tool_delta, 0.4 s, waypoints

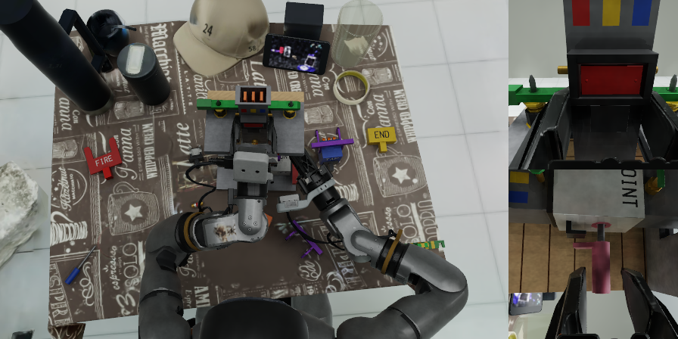R 58 707 247, -53 -11 84, 0 -99 -13, 27. L -12 591 256, 3 -14 99, 100 0 -3, 44. Camera 873, -2 96 27, 100 2 0

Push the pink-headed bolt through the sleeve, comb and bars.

R545507454513542500501 L493501499499498501456
